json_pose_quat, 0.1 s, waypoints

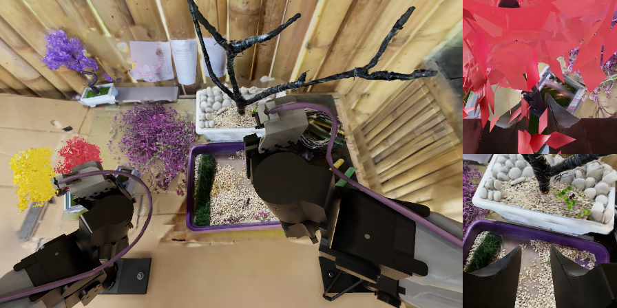R 250 -43 192, 91 25 -32, 27 -96 1, 31. L 215 310 66, 87 43 -25, 43 -90 -8, 15. Camera 66 6 547, 42 0 -91, -1 -100 -1
{"right": {"position": [0.250, -0.043, 0.192], "rotation": [0.075, -0.804, -0.111, -0.579], "gripper": 0.031}, "left": {"position": [0.215, 0.310, 0.066], "rotation": [0.166, -0.777, -0.148, -0.589], "gripper": 0.015}}

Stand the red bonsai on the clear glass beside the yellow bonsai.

{"right": {"rotation": [0.075, -0.803, -0.110, -0.580]}, "left": {"position": [0.213, 0.312, 0.056], "rotation": [0.172, -0.779, -0.148, -0.584], "gripper": 0.000}}
